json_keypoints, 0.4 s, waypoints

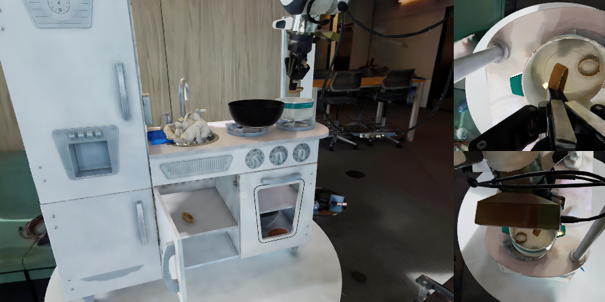R 698 -90 579, 22 -4 -97, -94 25 -22, 4. Camera 1 543 669, 83 -45 -32, -48 -87 -3
{"arm": {"points": [672.3, -84.9, 695.9, 709.7, -93.2, 581.6, 687.2, -87.1, 576.3]}}

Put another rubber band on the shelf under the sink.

{"arm": {"points": [625.1, -38.5, 702.4, 658.8, -53.4, 587.7, 643.4, -40.9, 583.3]}}
